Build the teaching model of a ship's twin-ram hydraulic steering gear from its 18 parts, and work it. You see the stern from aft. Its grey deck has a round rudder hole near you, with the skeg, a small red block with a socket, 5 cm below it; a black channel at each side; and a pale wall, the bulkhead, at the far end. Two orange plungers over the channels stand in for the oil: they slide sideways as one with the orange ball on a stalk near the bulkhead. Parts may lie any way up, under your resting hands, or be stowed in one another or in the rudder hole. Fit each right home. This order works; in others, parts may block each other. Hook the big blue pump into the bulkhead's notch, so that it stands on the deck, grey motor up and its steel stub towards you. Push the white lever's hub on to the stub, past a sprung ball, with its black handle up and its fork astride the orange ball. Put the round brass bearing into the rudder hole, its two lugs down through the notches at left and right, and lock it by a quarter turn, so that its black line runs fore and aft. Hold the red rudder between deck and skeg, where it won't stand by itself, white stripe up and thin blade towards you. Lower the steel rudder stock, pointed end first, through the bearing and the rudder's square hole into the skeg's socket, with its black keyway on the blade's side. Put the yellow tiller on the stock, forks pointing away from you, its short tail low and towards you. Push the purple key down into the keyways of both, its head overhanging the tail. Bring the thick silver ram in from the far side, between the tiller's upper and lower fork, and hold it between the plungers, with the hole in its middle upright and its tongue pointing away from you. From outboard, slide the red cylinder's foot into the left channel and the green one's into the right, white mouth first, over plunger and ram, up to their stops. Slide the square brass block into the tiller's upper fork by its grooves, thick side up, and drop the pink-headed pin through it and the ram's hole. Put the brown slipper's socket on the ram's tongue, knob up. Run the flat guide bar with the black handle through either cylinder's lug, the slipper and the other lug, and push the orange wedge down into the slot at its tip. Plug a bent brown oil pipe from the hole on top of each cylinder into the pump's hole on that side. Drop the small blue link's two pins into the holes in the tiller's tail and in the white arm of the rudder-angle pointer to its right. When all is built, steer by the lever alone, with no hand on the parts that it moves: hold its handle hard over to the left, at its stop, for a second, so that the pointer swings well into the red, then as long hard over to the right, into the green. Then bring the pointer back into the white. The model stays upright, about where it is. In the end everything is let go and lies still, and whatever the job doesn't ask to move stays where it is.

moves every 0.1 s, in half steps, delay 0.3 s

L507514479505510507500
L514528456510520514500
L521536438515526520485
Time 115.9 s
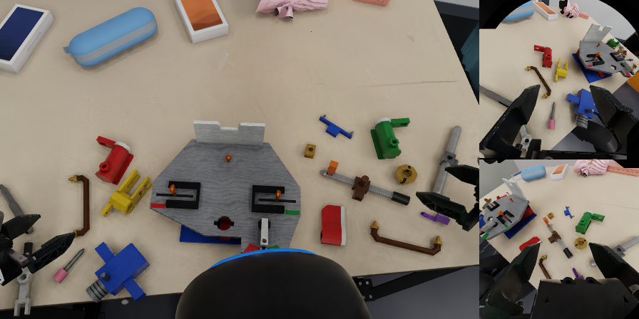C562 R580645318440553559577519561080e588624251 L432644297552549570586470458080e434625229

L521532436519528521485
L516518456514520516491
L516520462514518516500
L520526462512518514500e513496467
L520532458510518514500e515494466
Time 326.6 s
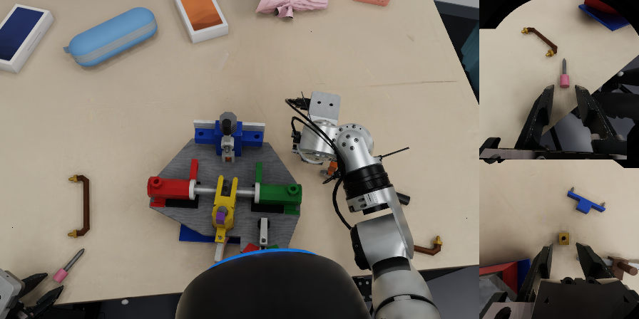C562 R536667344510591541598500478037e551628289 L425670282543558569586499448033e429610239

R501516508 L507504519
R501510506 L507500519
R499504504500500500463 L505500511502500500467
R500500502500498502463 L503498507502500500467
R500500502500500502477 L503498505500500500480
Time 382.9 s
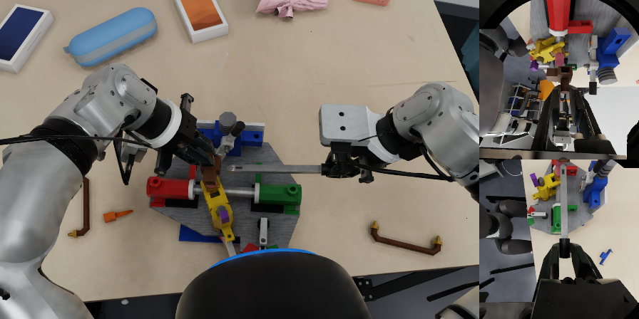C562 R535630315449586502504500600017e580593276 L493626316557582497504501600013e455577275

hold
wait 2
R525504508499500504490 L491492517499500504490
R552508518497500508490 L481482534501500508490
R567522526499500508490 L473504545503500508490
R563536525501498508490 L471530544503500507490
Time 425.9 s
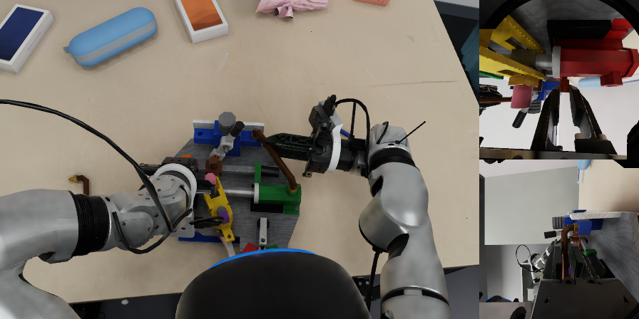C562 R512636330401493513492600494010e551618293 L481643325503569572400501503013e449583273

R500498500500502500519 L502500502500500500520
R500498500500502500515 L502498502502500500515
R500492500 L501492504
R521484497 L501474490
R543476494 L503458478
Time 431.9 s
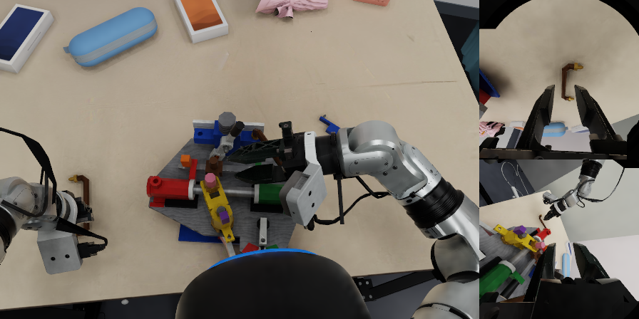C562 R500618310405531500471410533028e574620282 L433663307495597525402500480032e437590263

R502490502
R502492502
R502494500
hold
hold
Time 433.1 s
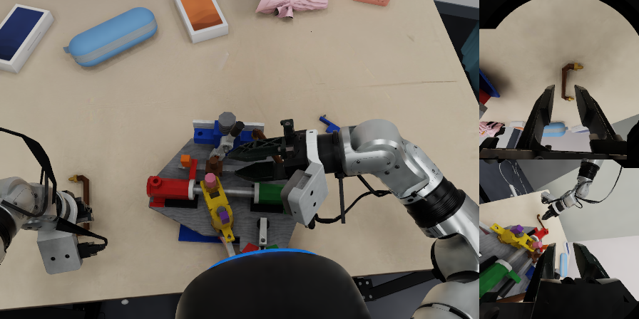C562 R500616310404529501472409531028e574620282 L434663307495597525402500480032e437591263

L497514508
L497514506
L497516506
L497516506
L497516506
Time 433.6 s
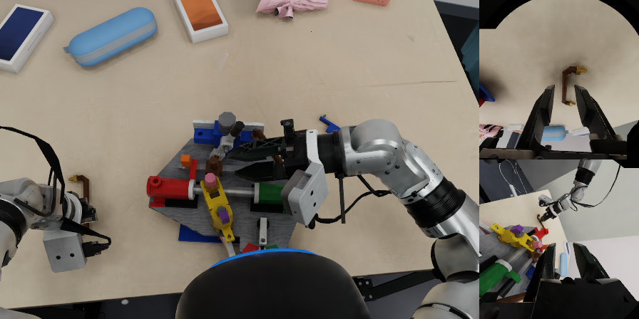C562 R500616310404529501472409531028e574619282 L433668309495597525402500480032e438593266

L497518506
L497510506502498500469
L497504504502498500469
L500502502500498500482
L500502500500500500491
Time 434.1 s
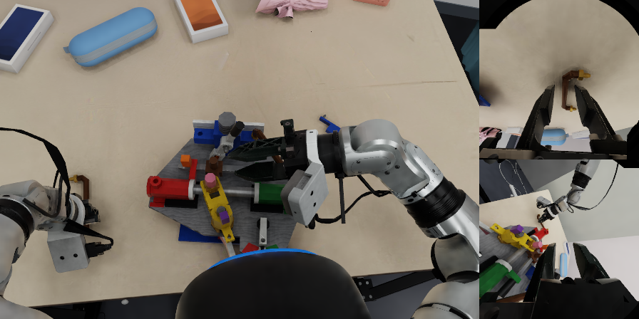C562 R500616310404529501472409531028e574619282 L433672310495597525402500480019e438595268

L500502500500500500491
L500502500500500500491
hold
hold
hold
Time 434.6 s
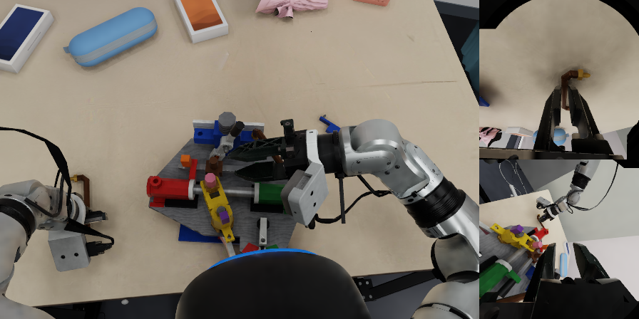C562 R500616310404529501472409531028e574620282 L433671310495597525402500480010e439595268

hold
R490504501 L500480500
R480506501 L500458500
R482506501 L515444496497502490491
R490504501 L525444494495502481491
R496502499 L544442490492502469491
L552436491493502465491
L546446492494502469491
L552448491494504469491
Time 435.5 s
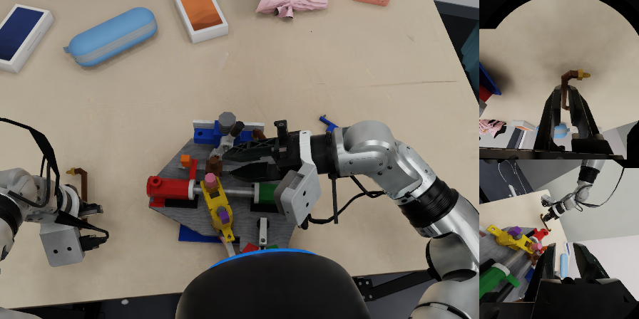C562 R498617310404529501473409531028e573620282 L436662310503597524402508481010e438591266

L558444492495504467491
L557444496496502469491
L559444494497502467491
L566444493497502465491e499494494
L564446493497502467491
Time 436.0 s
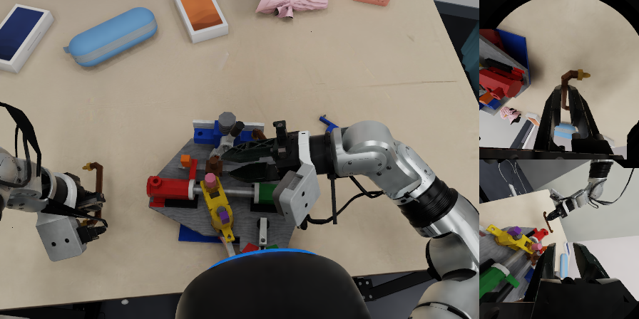C562 R498617310404530501472409531028e573620282 L446650308526595519406529481010e439587264

L568444494497504467491
L572444492495504465491
L569446496497504467491
L570446494497504465491
L572446490497504465491
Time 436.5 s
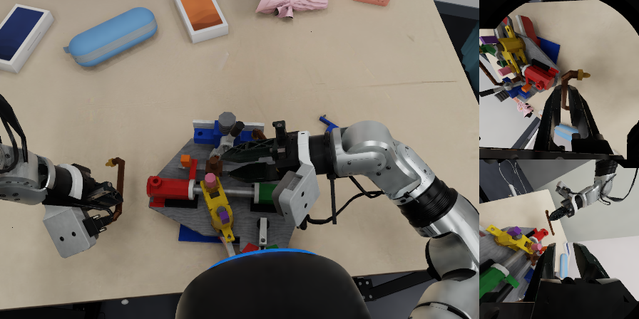C562 R498617310404530501472409531028e573620282 L457641307544588516414547481010e439585264

L566450491497504467491
L570450490495504465491
L572448490493504463491
L562454491497504467491
L556456492496504469491
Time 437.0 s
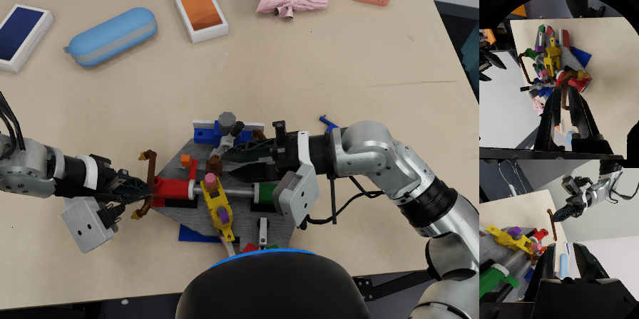C562 R498617310404530501472409531028e573620282 L471631305564576513427565480010e440583264

L550458493496504469491
L549458495498504469491
L539466494499504476491
L533470495499504478491
L529472498499502480491
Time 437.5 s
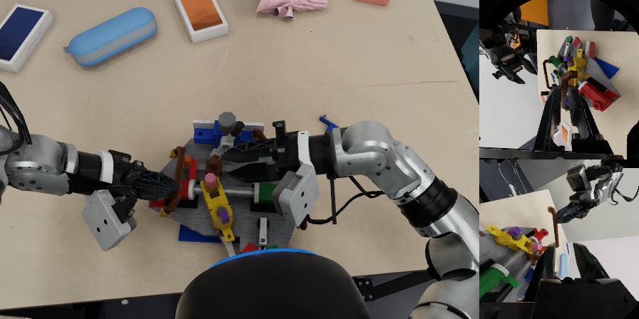C562 R498617310404530501472409531028e573620282 L482623304580560510443579479010e441582265

L527474498499502480491
L525474496499504482491
L525476496498504484491
L523476495498504484491
L521476497500502484491
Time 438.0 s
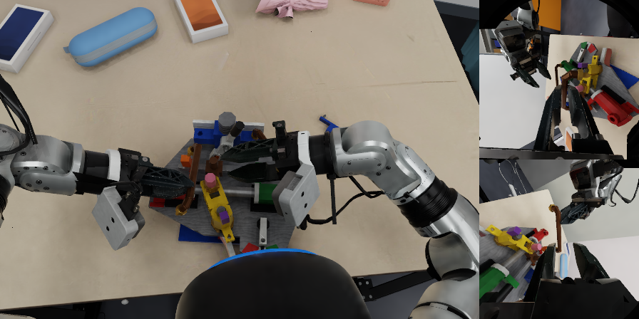C562 R498617310404530501472409531028e573620282 L487620303586550508452585478010e441583265

L519480497500502486491
L514482498501502490491
L508486499501502492491
L508488499501502494491
L506488499
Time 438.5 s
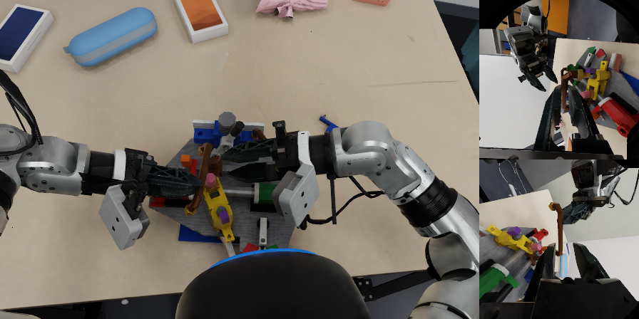C562 R498617310404530501472409531028e573620282 L489618303589545507458588477010e441583266

L506488499
L506488499
L504492501
L502496500
hold
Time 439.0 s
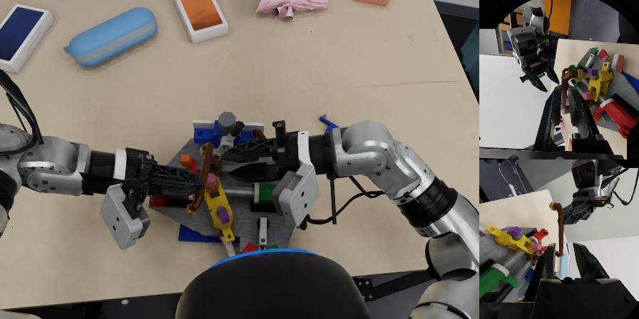C562 R498617310404530501472409531028e573620282 L490617303590543506459588477010e441583266

hold
hold
R488506502
R476510501
R471512502
R485510504
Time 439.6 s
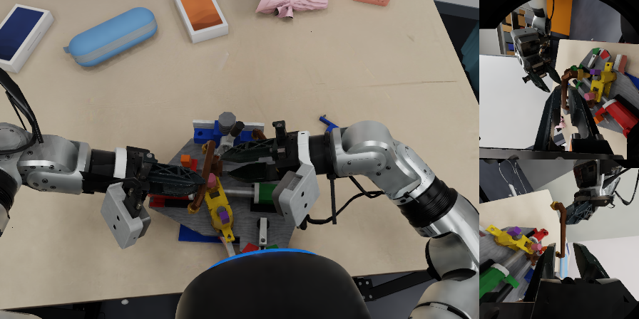C562 R497617310404529501472409531028e572620283 L490617303590542506460589478010e442583266

R488508502
R488508502
R486506502
R486506502
R485506504
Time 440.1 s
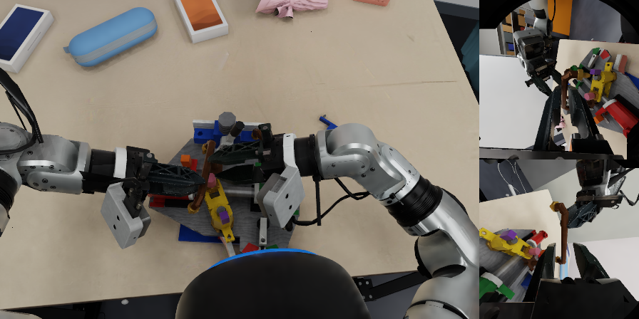C562 R493619310404529501472409531028e570622284 L490617303590542506460589478010e442583266

R483508504
R490506503
R496504501500502500472
R500502502500502500472
R500500500500500500485
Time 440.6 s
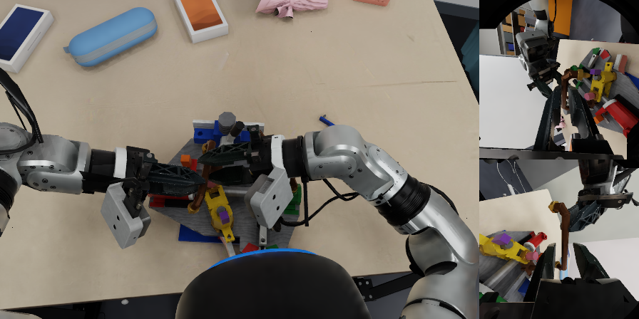C562 R490620310404529501472409531028e568622285 L490617303590542506460589478010e442583266

R500500500500500500491
R500502500500500500491
R500502500500500500491
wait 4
L500500500500500500519
L502500500500500500519
L500502500500500500515
hold
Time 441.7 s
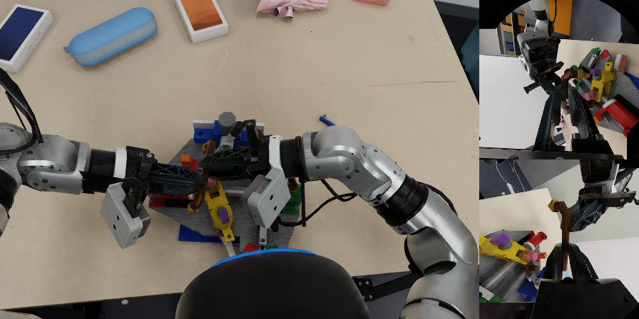C562 R489620310404529502473409530010e567622285 L490617303590542506460589478011e442583266

L490480499
L480460499
L474454500494494499500
L475462503488486498500
L477478505484480500500
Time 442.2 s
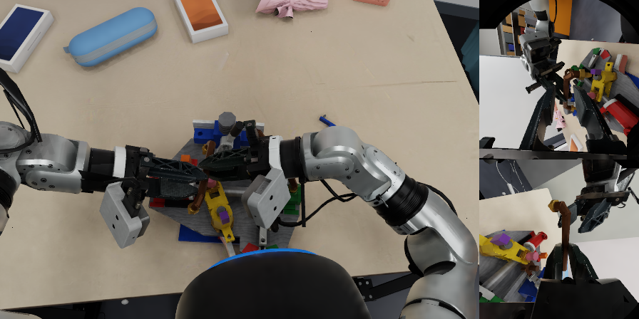C562 R489620310404529502472409531010e567623285 L489614303590542506460589479027e442582266

L479490507480474499500e493488479
L477500509476470499500e476504468
L480492513477466495500
L482492516474466496500
L479496517472464496500
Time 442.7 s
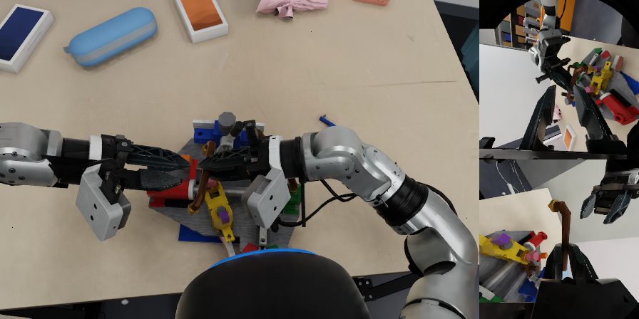C562 R489620310404529502472409531010e567623285 L485609303589544513462586467027e443577263

L477500519470462496500
L477502519470462498500
L475506519470462498500
L475510519470462498500
L475512519470462498500
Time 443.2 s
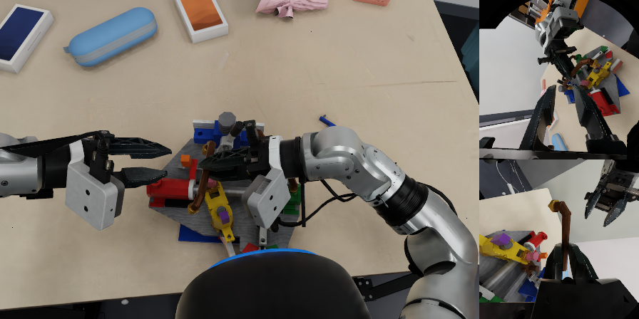C562 R489620310404529502472409531010e567623285 L479607307584546529478578441027e438579254

L475512519470462500500
L475514519470462500500
L475516519468462497500e490514484
L475518519468462497500e491516491
L477510521472462498500
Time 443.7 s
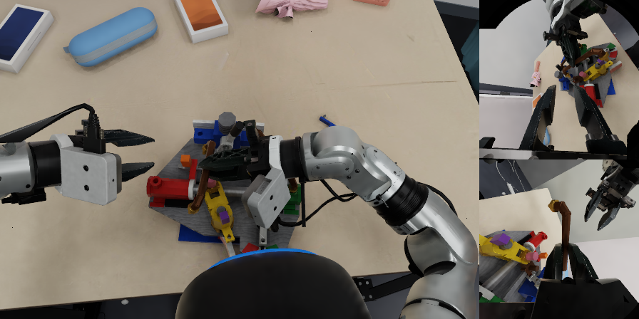C562 R489620310404529502472409531010e567623285 L474608311574552542498565424027e436580248

L481506521474464500500
L477512519474464498500
L477516519472464498500
L475516519472462498500
L475518521472462500500e504500517
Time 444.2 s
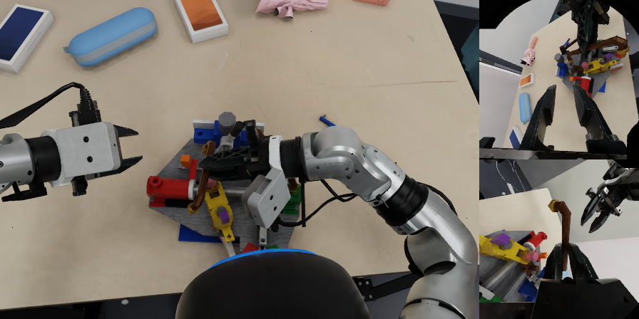C562 R489620310404529502473409531010e567623285 L468612315562561549522546414027e435580247

L473516520472460498500e503502519
L476510523476462499500
L478502523478462499500
R495502505501506494491 L477510521474462498500
R490506513502512486491 L475514521474462498500
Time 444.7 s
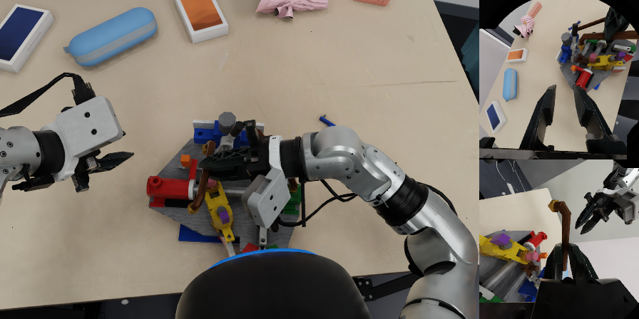C562 R489620310404529502473409531010e567622285 L463617318550571550545529415027e436579250

R488508514505514482491 L461522531482472499500
R488514514503514480491 L448530541490482499500
R490512511502512484491 L448524541496490499500
R482514524503518476491 L468508528
R475518535507524469491 L486496514
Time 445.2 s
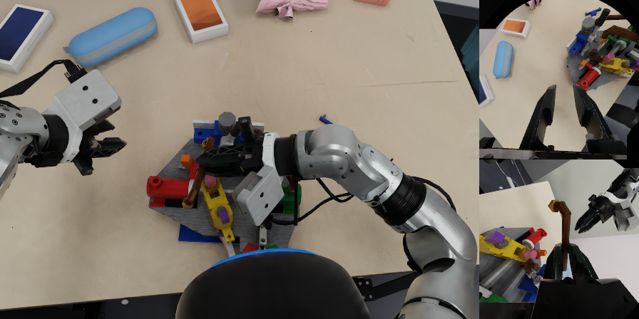C562 R488620312407536508469411532010e565620287 L456622324537580547565513425027e440577257

R467524546508530461491 L495496505
R471532550506534458491
R474538553506534460491
R483540550505532466491
R488536543506526473491
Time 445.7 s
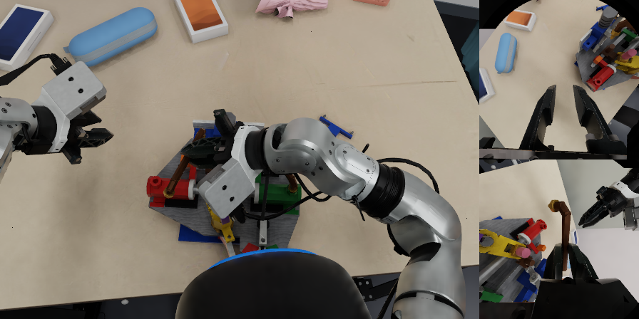C562 R481623318418553522456417535010e558616292 L453623328536580548567514427027e441578261

R495530534507520477491
R498526526507516481491
R499520522506514485491
R499516518506512487491
R499512518506510489491
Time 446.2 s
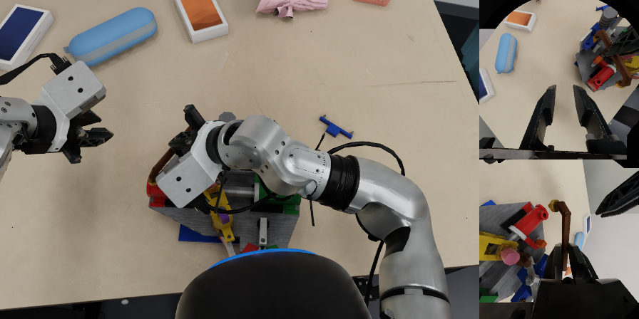C562 R477629324433566534447425541010e549612295 L453623328537580548567514427027e441578261

R500510516508510489491
R498510516508510489491
R500506516507508491491
R502500514507506493491
R503496510507504497491
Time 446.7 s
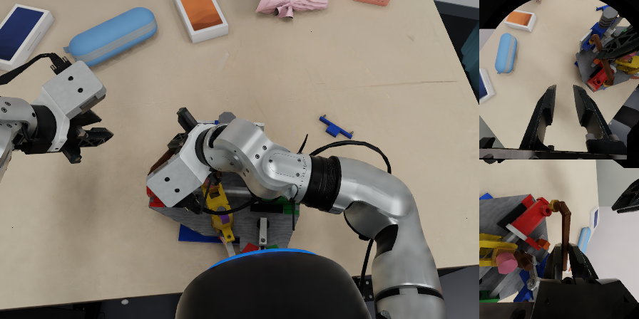C562 R476634326442571539444430544010e545612295 L453623328537580548567514427027e441578261

R501494506507502497491
R501492506
R501494506
R501494504
R501496504
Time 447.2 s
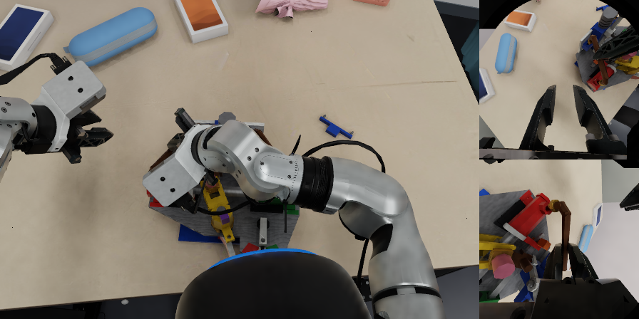C562 R476635327444572541443431544010e543611295 L453623328536580548567514427027e441578261

R500498502
hold
hold
hold
hold
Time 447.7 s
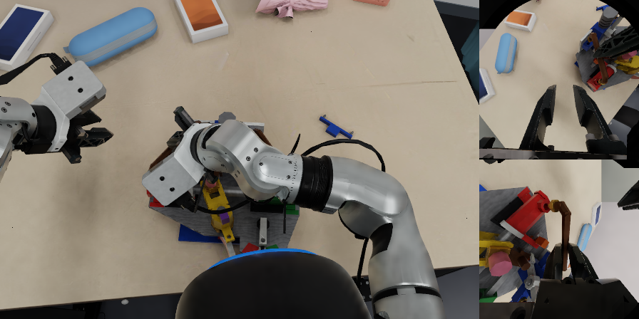C562 R476634328445572543443430543010e543611295 L453623328536580548567514427027e441578261

R500506500
R500512500
R500516500
R500518500
R500518500
R500518500
R502520498
R502522498498500500491
R505524495494500497491
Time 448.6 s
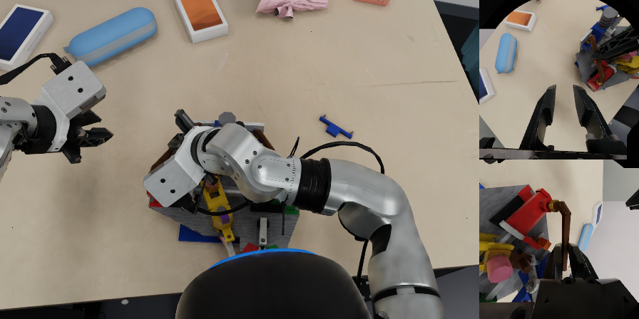C562 R476636328445571544443430543010e543612295 L453623328536580548567514427027e441578261

R505522495494500497491
R507526493493500495491
R507524493493500495491
R507524493493500495491
R507524493492500497491
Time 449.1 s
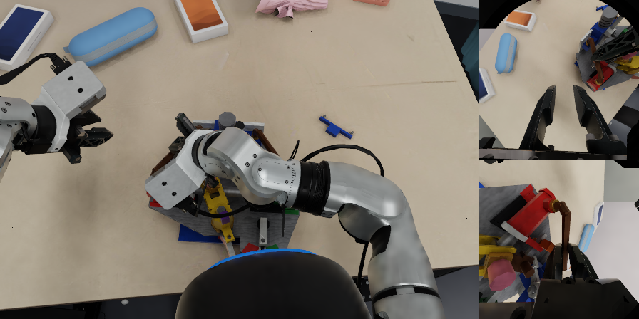C562 R476638328445571543443430543010e543613295 L453623328536580548567514427027e441578261

R507524493492500497491
R507524493492500497491
R507520495493502495491
R507520495495502495491
R507520495495502495491
R505520493495500495491
R507520493493500495491
R505520493493500495491
R505520493493500495491
R505520495495500495491
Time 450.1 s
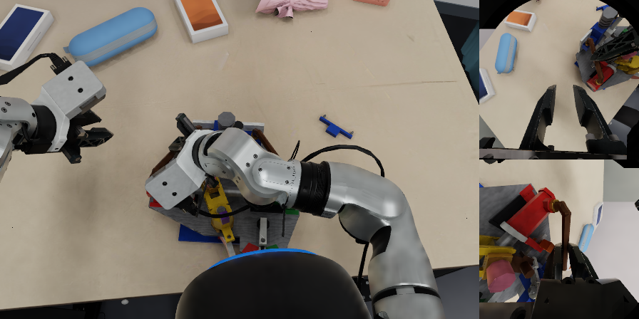C562 R476638328444571543443429542010e544613295 L453623328536580548567514427027e441578261

R505520493495500495491
R505520493495500495491
R503510496496500497514
R500502502500502498510
R500502500500502500507
hold
R514482490
R527466480
R538448491499508506500
R538436505498516514500
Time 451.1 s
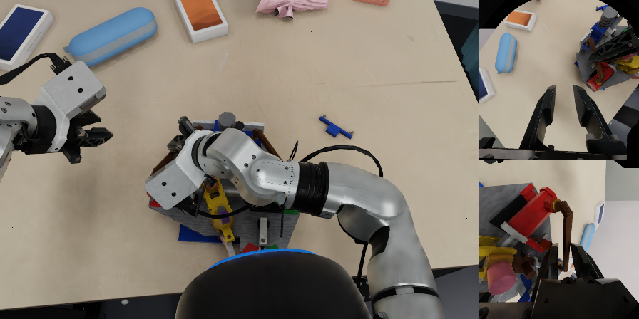C562 R477639328446572544443430543019e544613295 L453623328536580548567514427027e441578261

R539434526497526520500
R543434539497532524500
R530452531499524518500
R532456533499526520500
R537456536499530522500
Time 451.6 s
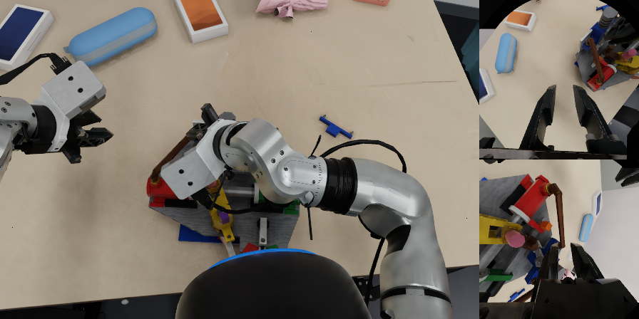C562 R485630329448570549452429551019e550611295 L453623328536580548567514427027e441578261

R550462544498538526500
R555474542498540526500
R557488541498542526500
R557492541500542526500
R557500539500542526504
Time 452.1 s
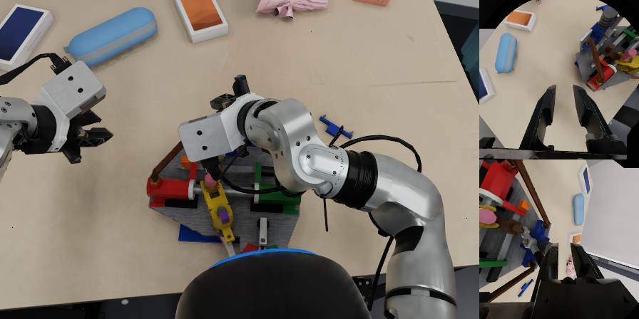C562 R495623338452564560478425562019e553611294 L453623328536580548567514427027e441578261

R557504537500542526500
R558508535501542524508
R556510534501542524506
R554514532501540524507
R554516530501542524500
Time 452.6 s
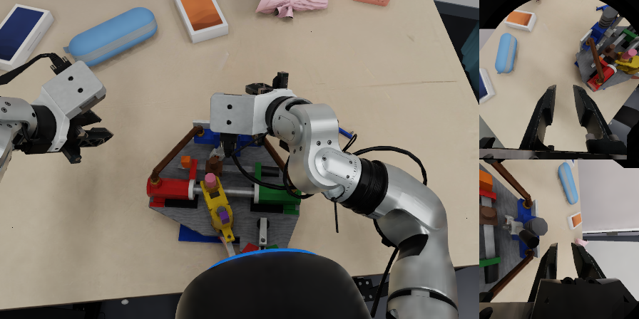C562 R506625345461559571508426566023e556615293 L453623328536580548567514427027e441578261

R557518528501542524507
R555520526501542524505
R553520524501542524506
R551520524501542522500
R551520522501544522505
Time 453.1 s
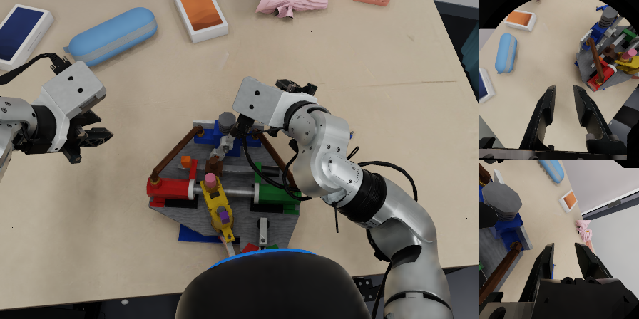C562 R517631350474555579540432561034e555623291 L453623328536580548567514427027e441578261

R552520520501544522500
R548520515501544522500
R547522513501542522500
R545524513501542522500
R545526513501542522500
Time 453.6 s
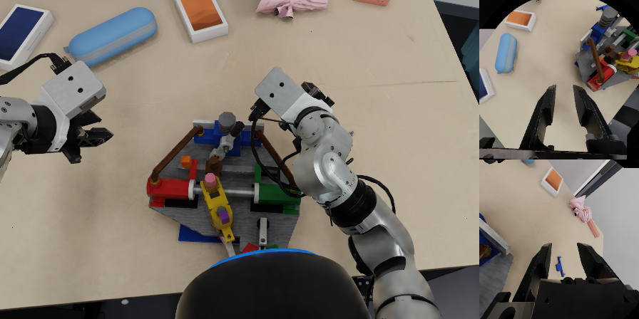C562 R527638354491554584570444544041e550630287 L453623328536580548567514427027e441578261

R543526512501542520500 L508500499
R541528510501540520500 L518500499499500504500
R539528510501540520500 L535496497499500506500
R537528509501540520500e451504487 L549490495501500508500
R531526509501538518500e455500489 L568486492501500508500
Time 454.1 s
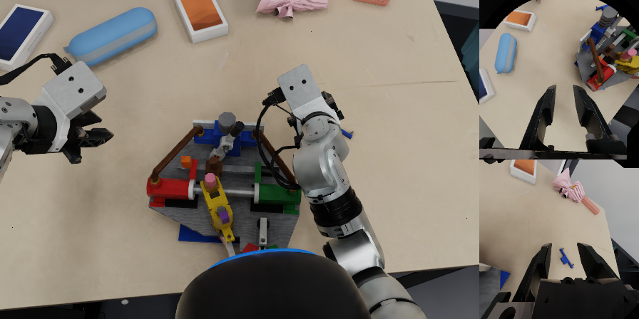C562 R534644356506555583588458522041e542634285 L453623328536580548567514427027e441578261

R529518508504534515500 L580484489501500510500
R525508510506526511500 L570486488499500508500e515488508
R513506508506522511500 L570488488499500508500e516492512
R509504507506522511500 L574486490501500508500
R507504507506522513500 L584484490501502508500
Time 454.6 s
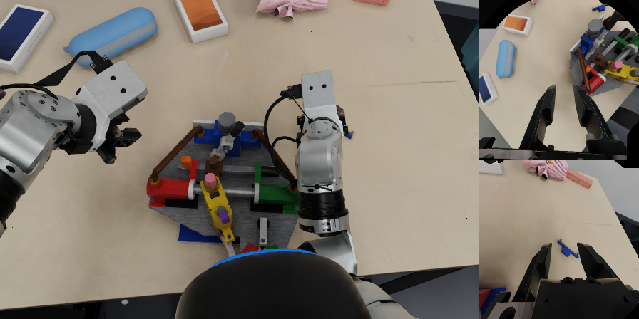C562 R541653357520560577596473496041e533635283 L465621327530582548565519426027e445574262

R511506508506526513500 L584488492501500508500
R511508506506528515500 L584492494501500508500
R505504507506524513500 L569496496
R505500507506520511500 L558500504e526512530
R503494508507516507500 L549506509e517522533
